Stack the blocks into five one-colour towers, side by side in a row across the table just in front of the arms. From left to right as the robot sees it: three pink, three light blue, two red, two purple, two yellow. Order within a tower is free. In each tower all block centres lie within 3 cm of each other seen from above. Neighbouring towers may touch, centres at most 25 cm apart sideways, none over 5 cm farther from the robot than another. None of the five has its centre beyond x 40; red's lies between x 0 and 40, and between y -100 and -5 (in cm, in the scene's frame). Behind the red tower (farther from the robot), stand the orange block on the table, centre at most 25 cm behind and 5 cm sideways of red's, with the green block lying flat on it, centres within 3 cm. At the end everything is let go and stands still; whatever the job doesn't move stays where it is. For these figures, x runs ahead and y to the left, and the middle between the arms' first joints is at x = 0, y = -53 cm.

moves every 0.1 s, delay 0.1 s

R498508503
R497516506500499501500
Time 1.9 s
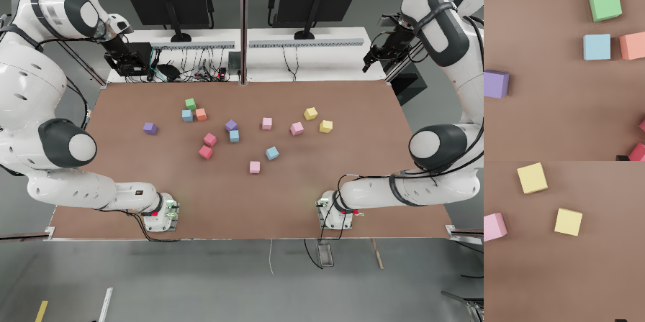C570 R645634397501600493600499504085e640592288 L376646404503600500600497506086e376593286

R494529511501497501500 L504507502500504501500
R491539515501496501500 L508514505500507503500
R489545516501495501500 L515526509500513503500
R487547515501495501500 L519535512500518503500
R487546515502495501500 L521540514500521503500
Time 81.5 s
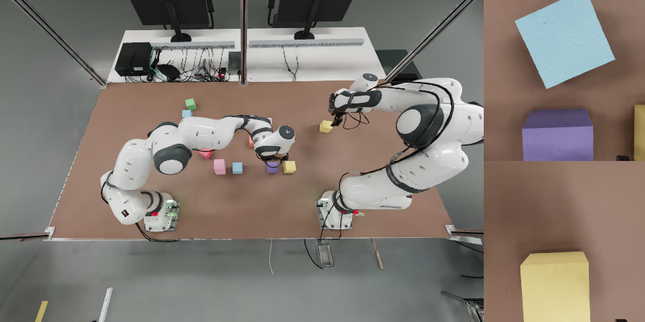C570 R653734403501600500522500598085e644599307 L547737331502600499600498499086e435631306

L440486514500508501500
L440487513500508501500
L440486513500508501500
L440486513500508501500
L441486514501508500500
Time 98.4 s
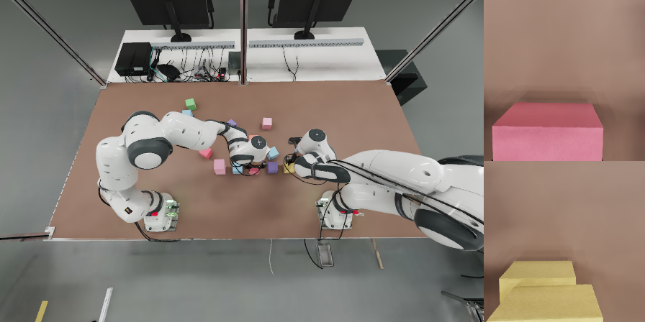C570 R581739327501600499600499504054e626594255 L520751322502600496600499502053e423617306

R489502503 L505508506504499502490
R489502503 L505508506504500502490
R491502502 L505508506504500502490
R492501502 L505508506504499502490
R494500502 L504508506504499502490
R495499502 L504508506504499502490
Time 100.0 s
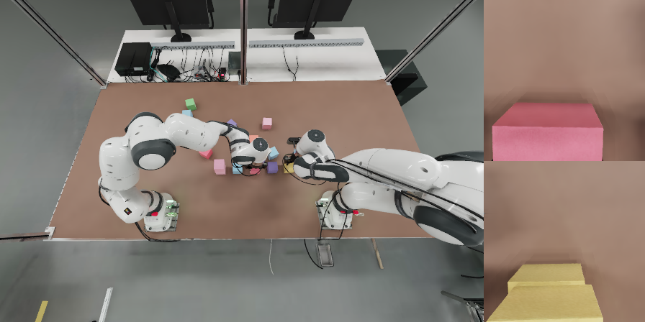C570 R578740328500600500600500503054e626593257 L522753323501600499600499502053e425619306

L499500502
L499500502
L499500502
hold
hold
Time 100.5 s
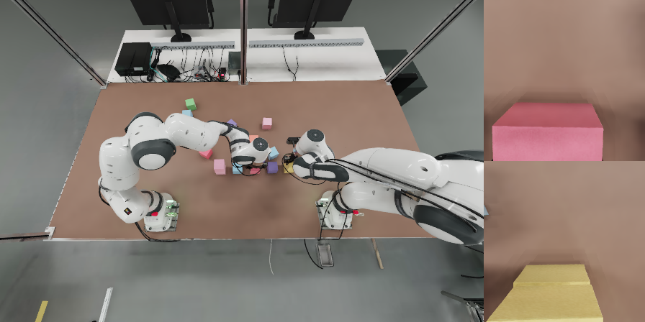C570 R578739328500600500600500503054e626593257 L522753323501600499600499502053e425619306

hold
hold
hold
hold
hold
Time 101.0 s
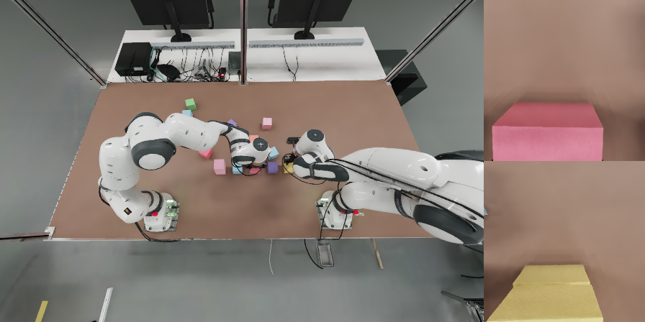C570 R578739328500600500600500503054e625593257 L522753324501600499600499502053e425619306

hold
L499500500500500501533
L500500500500500501533
L500500499500500501533
L500500499500500500527
L501500499500500500515
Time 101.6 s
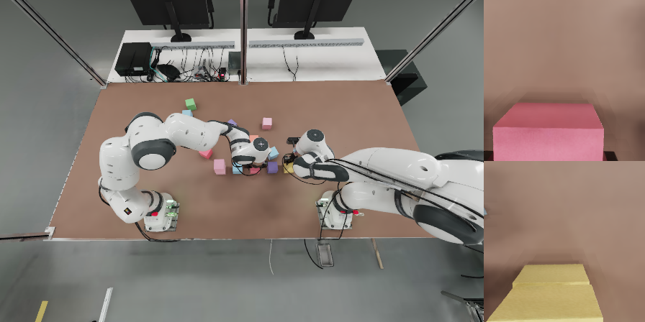C570 R578739328500600500600500503054e625593257 L521753324500600499600500502077e425619306

hold
hold
hold
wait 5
R500500501500500500532
R500500501500500500532
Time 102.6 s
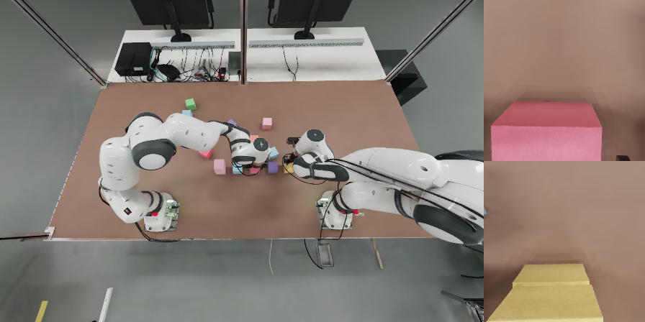C570 R578739328500600500600500503054e625593257 L522753324500600499600500502086e425619306

R500500500500500500532
R500500500500500500525
R500500500500500500513
hold
hold
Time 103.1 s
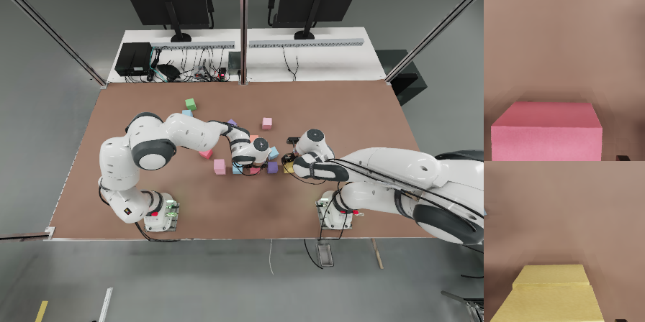C570 R578739328500600500600500503085e625593257 L522753324500600499600500502086e425619306

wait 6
L499491500
L499483500
R500491500 L498469500
R500483500 L496456499
R500469501 L487448500499502500500
R500456502 L477445501498504500500
R497451510503498500500 L464452505498507500500
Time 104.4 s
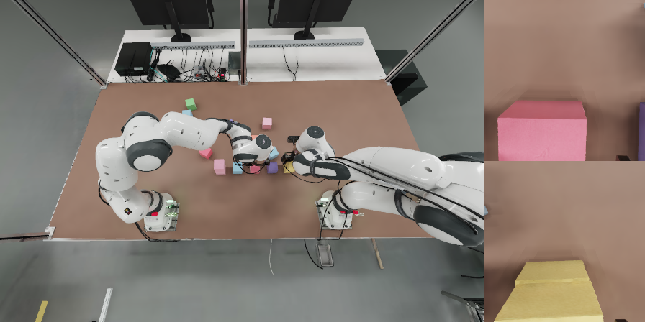C570 R577736328500600497600500501085e626594255 L523744325500600501600500502086e422616304

R495451517504498500500 L453462507498508500500
R491463527504498500500 L445471507498509500500
R488475535 L441476506497509500500
R486488541501500500500 L441477506498510499500
R482496543 L442476506498510499500
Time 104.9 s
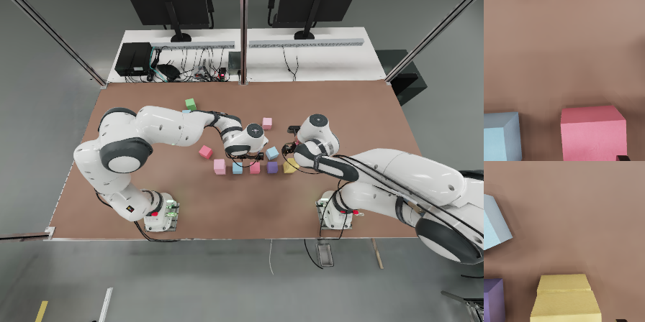C570 R575721337501600501600499502085e628595248 L511732331499600500600501493086e412607299

R476503543497502501500 L443477506499510498500
R471506543497502502500 L444478506499510498500
R468508544497502503500 L443482507500510498500
R467509544497501504500 L443486508500510498500
R466510544498501504500 L443491508500510498500
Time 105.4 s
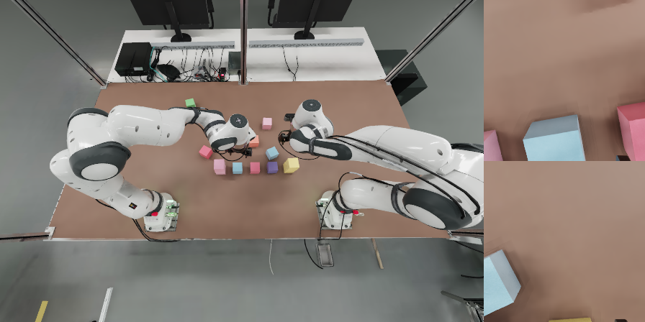C570 R571719353504600502600496499085e624593265 L494725336498600499598502480086e401599292

R466510544498501504500 L443494509500510498500
R464511544498501504500 L443496510501510498500
R463512543497501505500 L442497511501510498500
R462514542497501505500 L442497511501510497500
R463515541496501505500 L442497511501509497500
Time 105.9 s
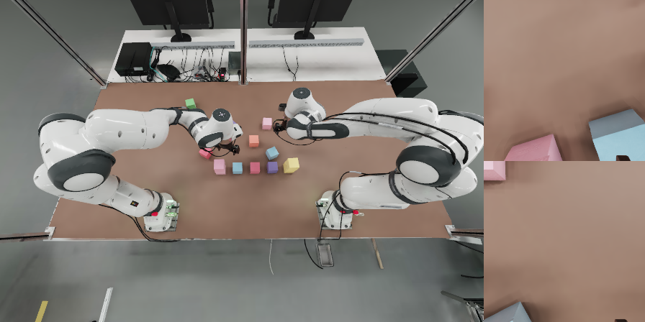C570 R565721371504600503600496497085e626594289 L476724341498600498595502468086e394595284

R465516540496501505500 L442497512502509497500
R465517540496501504500 L443496512502509498500
R465518539497501503500 L444497511502509498500
R464518537497501503500 L444498511501510497500
R463519536497501503500 L446504510501509497500
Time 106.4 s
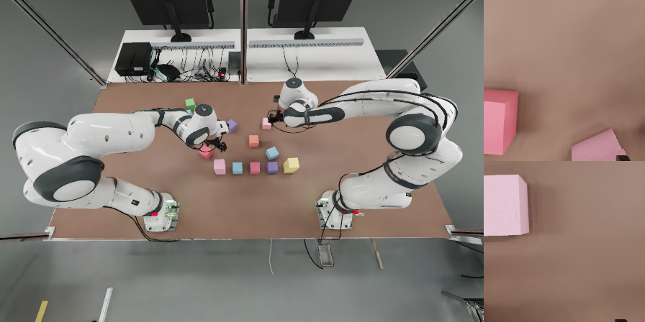C570 R559725388502600502600498494085e630602311 L459724346497600498590501456086e389593277

R465518534497500503500 L450509509501508497500
R469514525497500502500 L461509505502506497500
R471513521498500502500 L470512502502505497500
R473511517 L477513500502504497500
R475509514 L479513500501503498500
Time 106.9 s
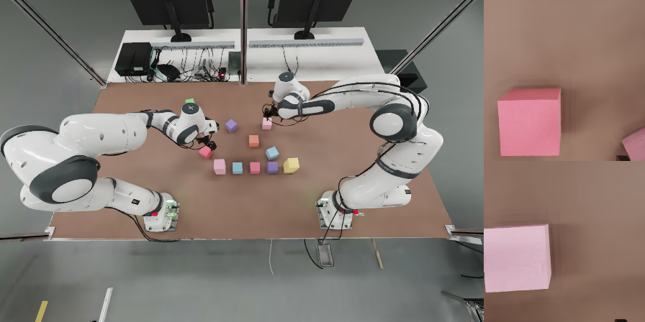C570 R553730401502600501600498492085e628611324 L445727351498600498585501448086e386592275

R476508511 L480512500501502498500
R478507507 L483511501
R479507505 L485511502
R480507503 L486511502501502498500
R480506503 L487512502
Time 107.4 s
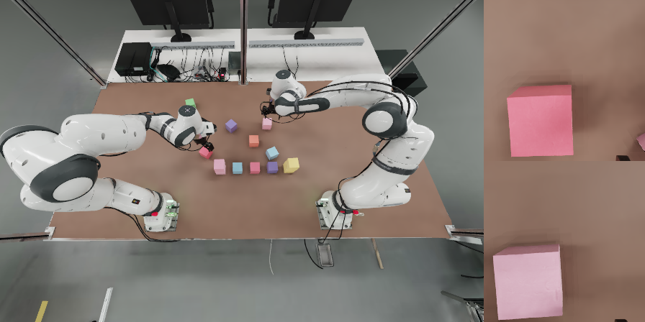C570 R550732407502600501600498491085e626615329 L441730351498600499584501446086e386592276

R480506503 L486512502
R480506503498499502500 L486513502
R481505500 L488510502
R482505498 L489508502
R483504496 L491506502
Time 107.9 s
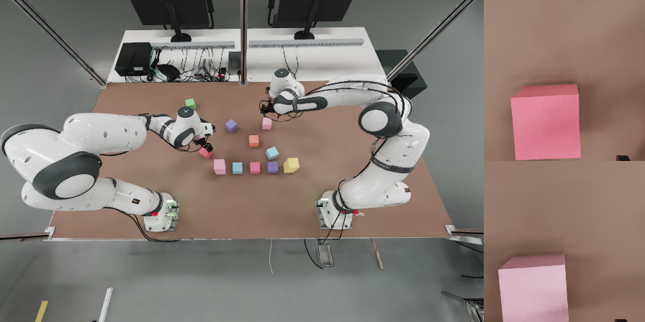C570 R549733410502600501600498490085e625618331 L440733351499600499584500446086e386592277

R483503495 L491505502
R484503494 L491505502
R484503494 L491505502
R484503493 L491505501
R484503493 L492504501
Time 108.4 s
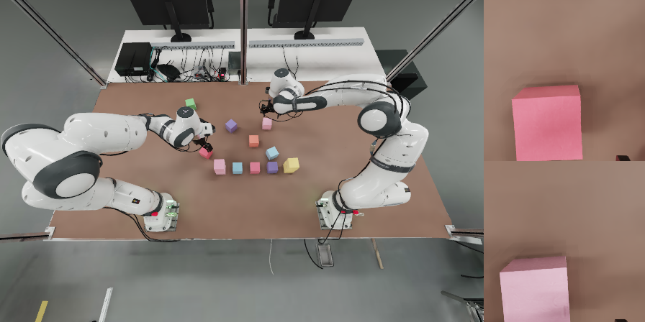C570 R549733410502600500600499490085e625618331 L439733351499600499584500445086e386592278

R484503493 L495503499
R484503493 L498501499
R484503494
R485502494
R489502496
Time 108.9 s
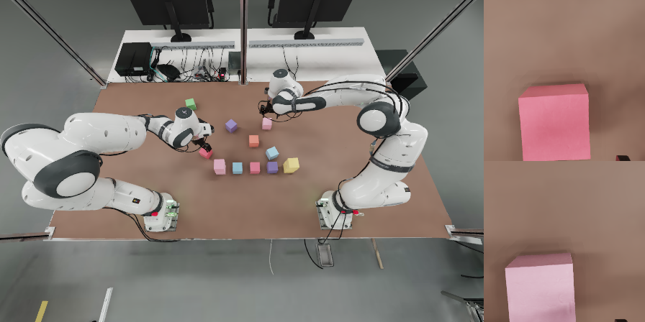C570 R547734409501600500600499491085e624619331 L438734352499600499584500445086e386592278

R493501498
R495500499
R496500499
R496500499
R496500498
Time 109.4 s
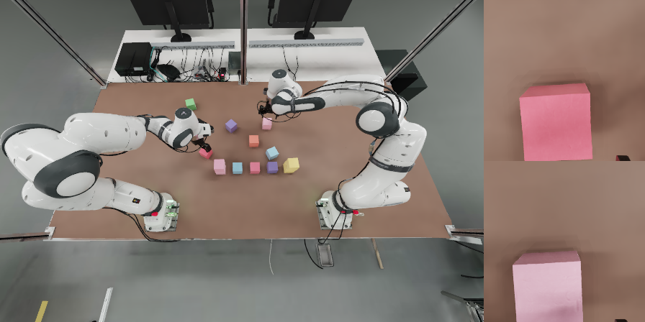C570 R546734409501600500600499492085e624619332 L437735352499600499583500445086e386592278

R496501498 L501499499
R496501498
R496501498
R496500498
R495500498
R495500498
R495500498 L502509504500498500500
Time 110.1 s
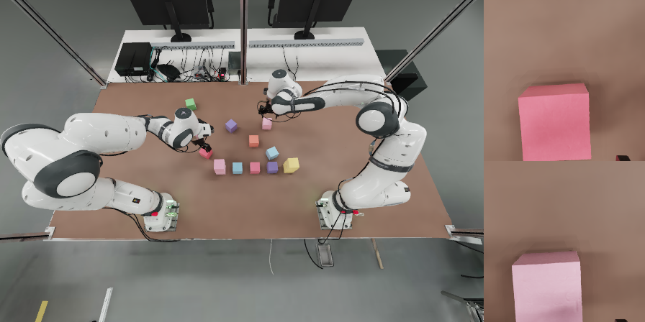C570 R546734409501600500600499492085e624619332 L438735352500600499584500445086e386593278

R496500498 L505519508500496500500
R496500498 L506533509500495500500
R496500498 L506544508499495501500
R496500498 L505550506499497501500
R496500498 L504552504
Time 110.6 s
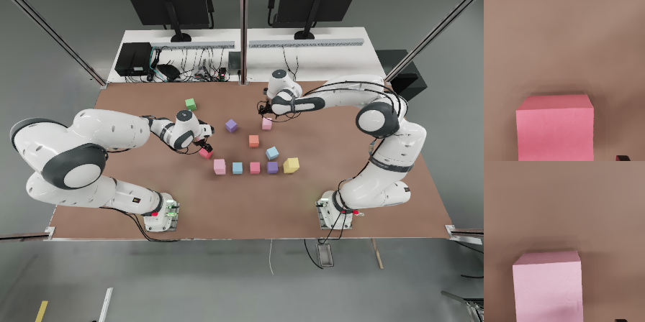C570 R546734409501600500600499492085e624619332 L438741353501600500585499448086e387594284

R496500498 L504544505
R497500499 L502535506
R498500499 L502522507499499502460
L503512507500499502460
L503506507500499502460
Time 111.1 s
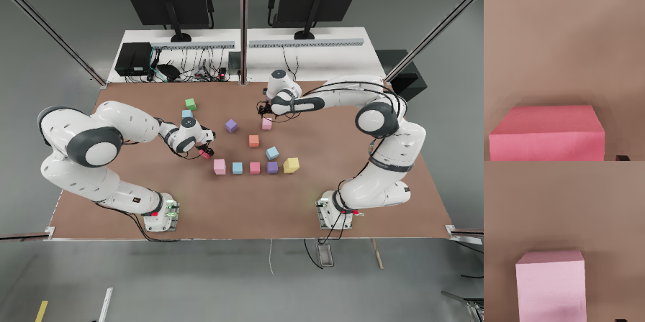C570 R545734409501600500600499492085e623619332 L439754353501600499586498449079e390598297

L503504506501499502460
L502504505501499502460
L502504505501499502460
L502504505501500502460
L502504505501500502460
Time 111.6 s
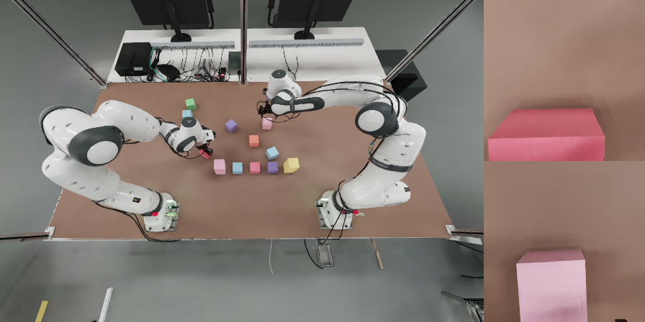C570 R545734408500600500600499492085e623619332 L439754353501600499586498449055e391598298

L502504505
L502504504
L502504504
L502504504
L502497504
L502490504
L502469504
L501449502
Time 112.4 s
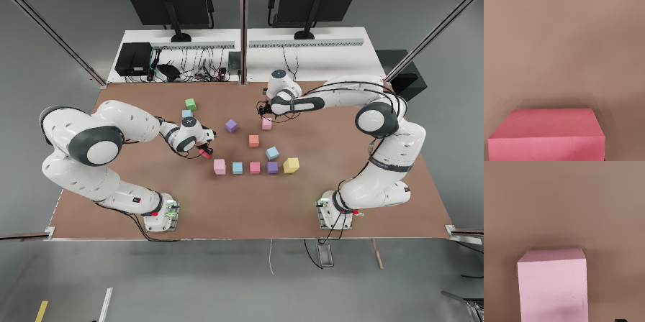C570 R545734408500600499600500492085e623619332 L439753354501600499586498449055e390598296

L500429500
L497417499
L495435497
L494458496
L496481494
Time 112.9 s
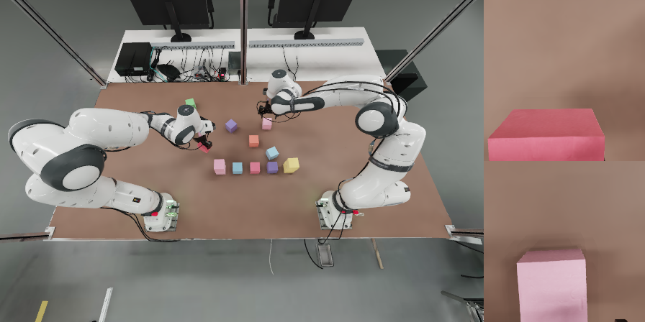C570 R545734408500600499600500492085e624619332 L440733356500600500586500450055e387593281

L497497492
L498502492
L498502493
L500501494
L500500495
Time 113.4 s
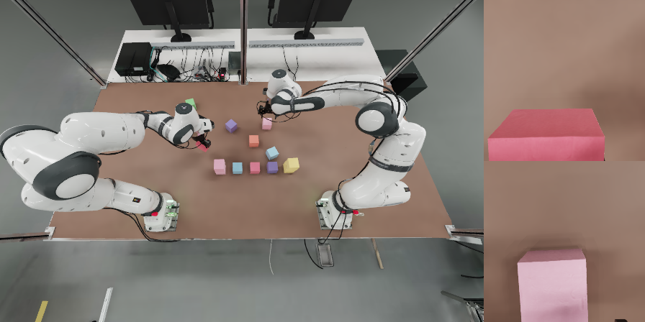C570 R545734408500600499600500492085e624619332 L439730356500600501586501450055e386592277

L500500495
L500500495
L500500495
L500500495
L500500495
L500499497
L500499498
hold
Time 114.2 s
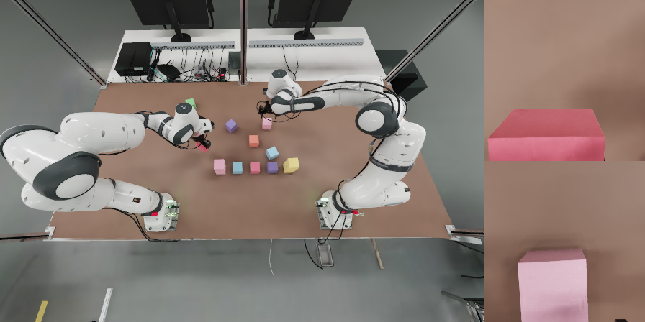C570 R545734408500600499600500492085e624620332 L439730354500600500586500449055e386592276

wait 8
R499510504500499500500 L507494497500499500490
R497521509500497500500 L514489495500497500490
R497533511501497500500 L525482491500495500490
R497543513501497499500 L534476489500493500490
R498547513502498498500 L539472488501491500490
R498547512502498498500 L541471488501491500490
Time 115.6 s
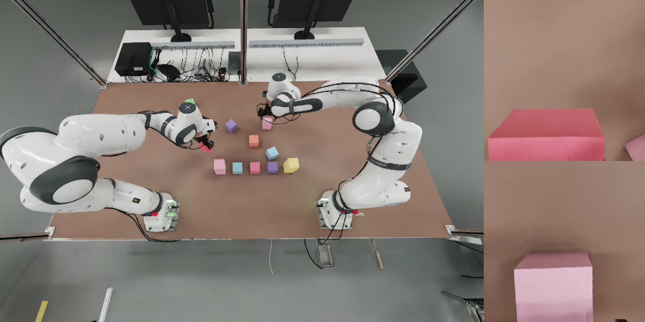C570 R545742409498600498600502494085e623623335 L446726351500600499588499452055e386592274

R497539512502498498500 L542474488501490500490
R498530512503499497500 L542478488500490500490
R498518512503499497460 L543485487500489500490
R498509512503499497460 L545491487500489500490
R499503511503499497460 L547497488499488500490
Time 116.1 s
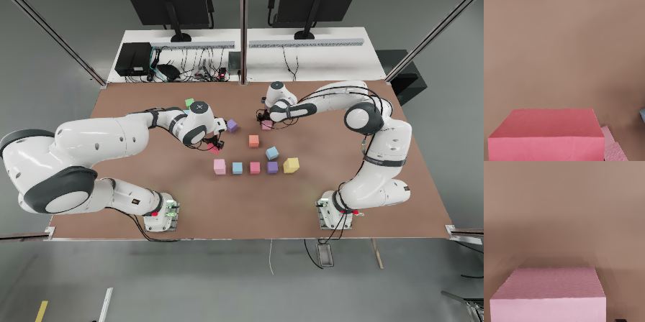C570 R544754409498600497600502495077e622629339 L461717345500600500592500461055e387592271

R500502511504499497460 L548502489499489500490
R500502510503499497460 L550506491499489501490
R501503510503499497460 L550508493499489501490
R501496510503499497460 L551510494499489502490
R501489510503499497490 L551512494499490501490
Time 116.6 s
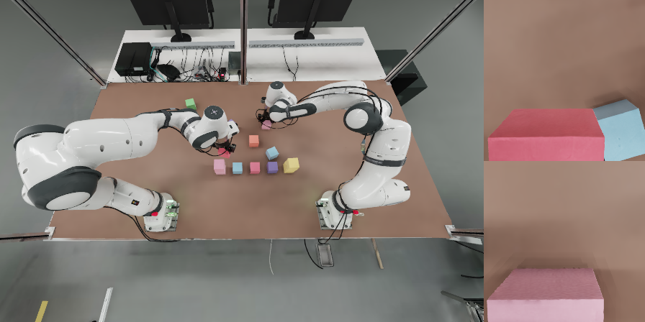C570 R544754409497600497600503494054e621630339 L477715337501600500596499473055e391593275

R501474509503499497490 L548513496499491501490
R501460507503499496490 L544515498499492501490
R502451504502499496490 L539515499500492502490
R504445501501499496490 L537515500500492501490
R505443499500499497490 L536515499500492501490
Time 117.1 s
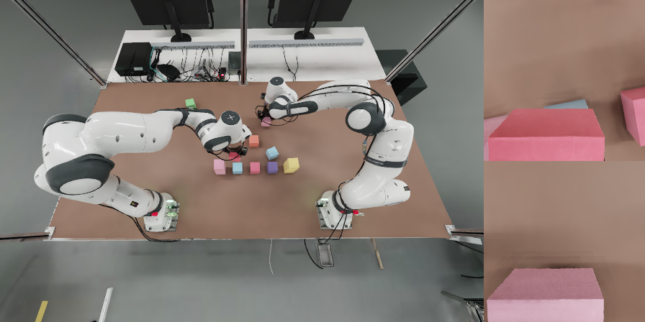C570 R543745412497600500600503495054e621627337 L492717332501600499598499482055e396595284

R507444499500499497490 L536515499500493501490
R507460499500500497490 L541517498501492501490
R507475499499500497490 L546518496501491501490
R505489498 L550520494501490501490
R504496498 L552522494500490501490
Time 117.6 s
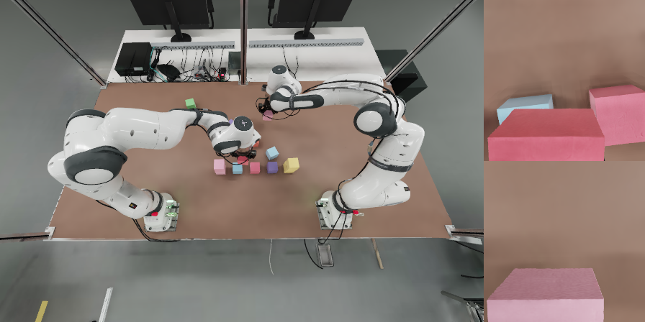C570 R543730412498600501600502495054e622620332 L504720327501600499600499490055e403599291

R504498499 L549529497500490501490
R503497499 L544532501501491501490
R503497499 L534532505501493501490
R503497499 L524533508501495501490
R503497499 L516531510501496501490
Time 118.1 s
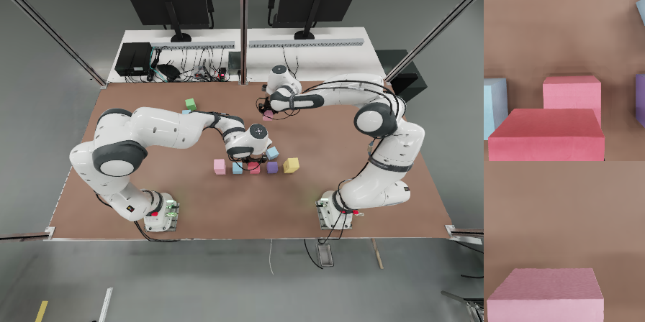C570 R543730412499600500600501495054e622620332 L518726322501600498600499499055e412606298

R503497499 L512529511502497501490
R502497500 L511526511503497500490
R501497501 L511523511503497500490
R500497501 L511522510503498499490
L511521510503498499490
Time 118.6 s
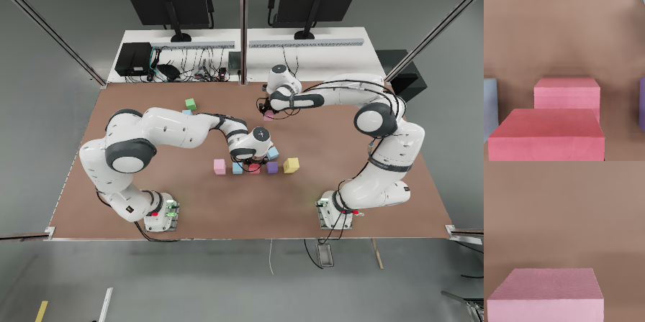C570 R544730411500600499600500495054e622620332 L519732322499600497600501500055e416610301

L511521510503498499490
L510522510503498499490
L510521510503498499490
L510518510503498499490
L510516510503498499490
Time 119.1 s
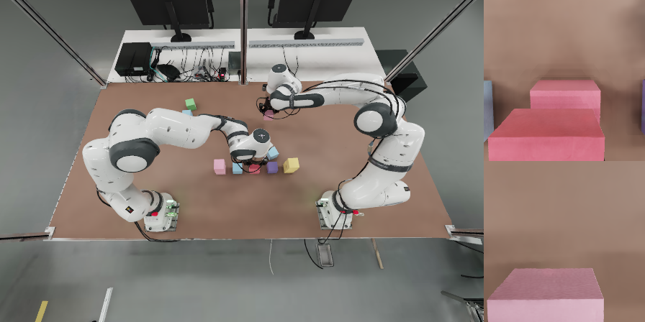C570 R544729412500600499600500495054e622620332 L519735322499600497600501501055e417611302

L510513510503498499490
L510512510503498499490
L509512510503498499490
L509513509503498499490
L508513509503498499490
L508513509503498499490
L508513509503498499490
L508513509503498499490
L508513509503498499490
L508512508
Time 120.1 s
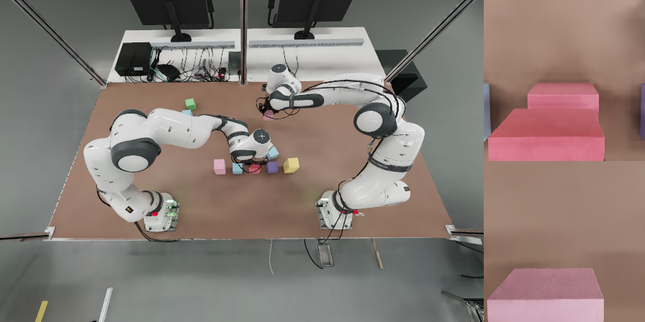C570 R544729411500600499600500496054e622620332 L520736323499600498600501502055e418612302

L507509505
L505504503
L503501502
L501498502
L501498502
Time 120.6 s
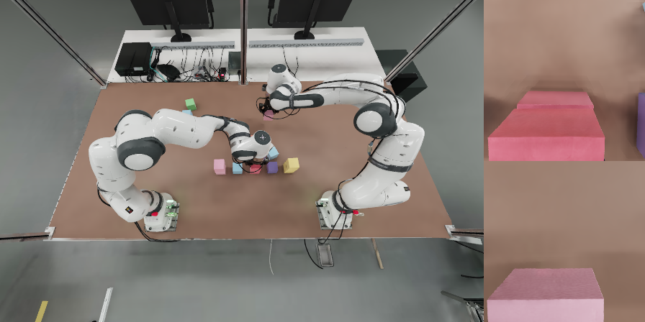C570 R544729411500600499600500495054e622620332 L522739324500600499600500503055e420614304

L500498502
L500498502
L500499502
L500499502
L500499502
L500499501
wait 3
L500499501500500500531
L500499501500500500531
L500499501500500500531
L500499501500500500525
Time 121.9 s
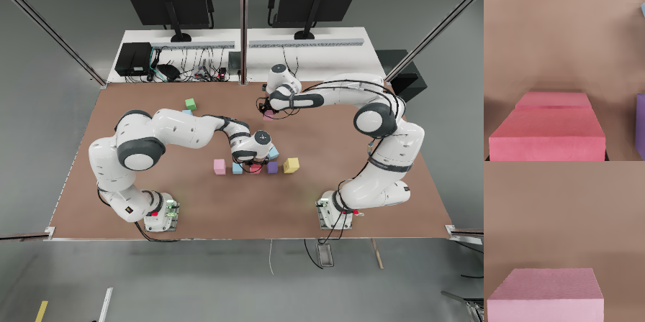C570 R544729412500600499600500495054e622620332 L522739325500600499600500503067e420614304

L499499501500500500513
hold
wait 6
L499490500
L499481500
L496467503
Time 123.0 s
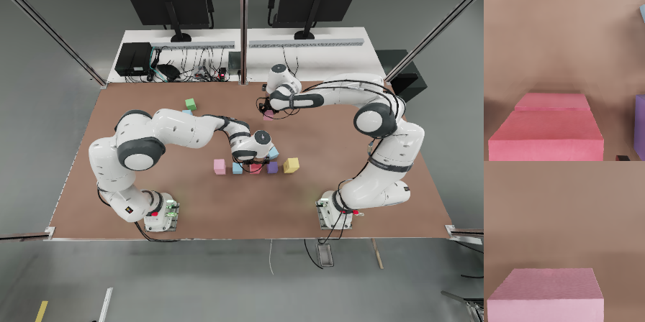C570 R544729412500600499600500495054e622620332 L522739325500600499600500503086e419613304

L491455505
L487449505
L477457512
L468468519498499501500
L462480523497499501500
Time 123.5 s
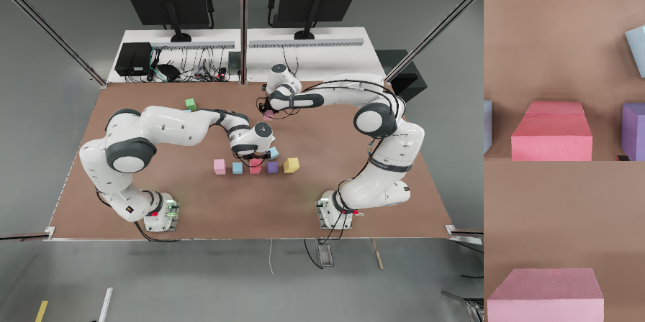C570 R544729412500600499600500495054e622620332 L521726330501600502600499504086e415609301

L457490525496498501500
L455494525496498501500
L455495524497498500500
L456494524
L458493525498499499500
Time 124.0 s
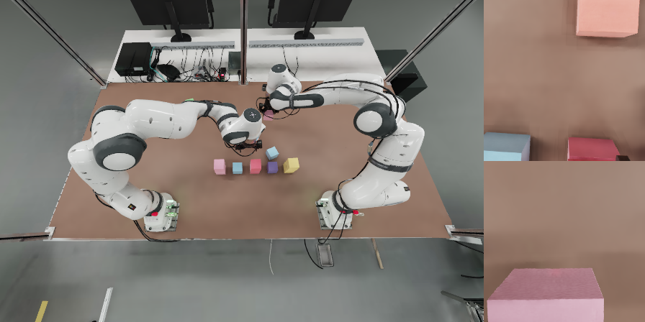C570 R544729412500600499600500495054e622620332 L509723343499600501600501507086e408605301

L459492525
L459493525498498499500
L460493526498498499500
L461494525498498498500
L461495525498498498500
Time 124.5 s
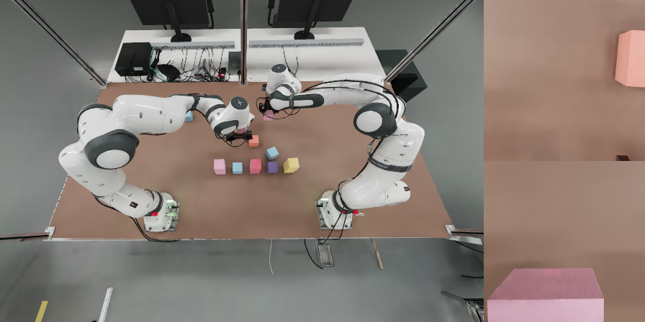C570 R544729412500600499600500495054e622620332 L495721357499600501599501510086e403603301

L461495525498498498500
L462496525
R496498496 L462496525498499498500
R492496491 L463496525498499498500
R489494487 L464497525498498498500
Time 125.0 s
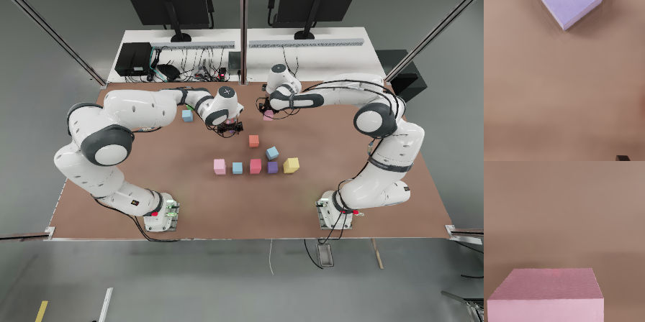C570 R544729411500600499600500495054e622619331 L482721370498600501599502513086e398602302

R482490478 L464497525499498498500
R477487470500499500490 L465497525499498498500
R474484464 L466497525498498497500
R473483460 L466498526498499497500
R474483460 L467498527498499497500
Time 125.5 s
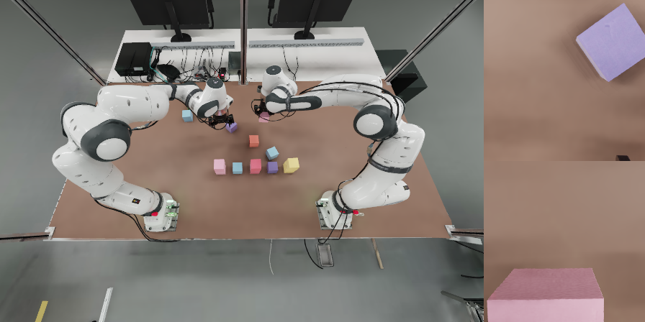C570 R535725404499600500600501496054e619617329 L468722383498600501599502516086e395602304

R476484460500498499490 L468498528498498497500
R476485461 L470499529498498497500
R476486461 L472501530498498497500
R476487462 L473503531498499497500
R475487462 L474506532497499497500
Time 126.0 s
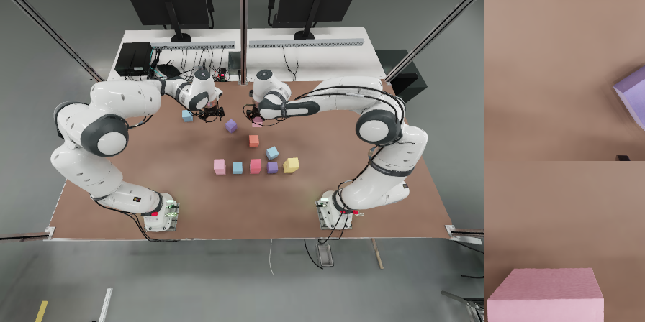C570 R523719390499600501600501497054e615614323 L454721395497600502598502520086e392602306

R475488462 L475508533497499497500
R474488462499499499490 L475509534497498497500
R474489462 L475510534497498497500
R473489462 L474510535497499497500
R473490464499498499490 L474510534497499497500
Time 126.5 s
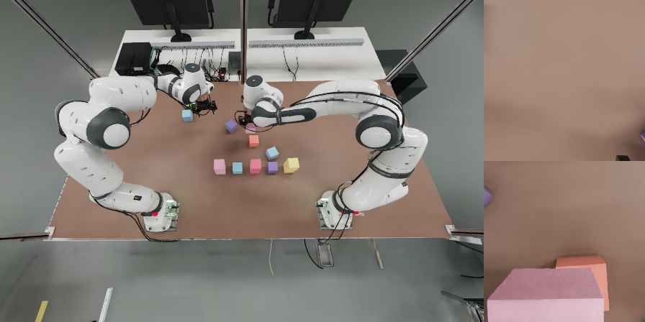C570 R512715376500600500600500498054e611612318 L441723408498600502597502523086e389605312

R471490465 L473510534497499497500
R470490466 L473510534497499497500
R469490467 L473510534497499497500
R468492467 L473510534497499498500
R467494467 L473510535497499498500
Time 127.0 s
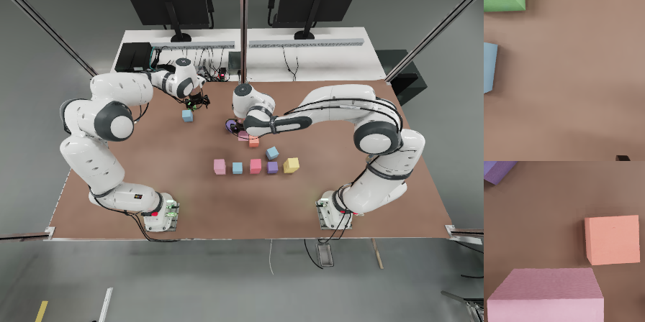C570 R501712362500600501600500500054e607611315 L429726421498600502597501526086e386610319

R466496468499499500490 L474511535497499498500
R464498468 L474511536497499498500
R463500469 L473512536497499497500
R462503471499498500490 L473512536497499497500
R461505472 L472513536497499497500
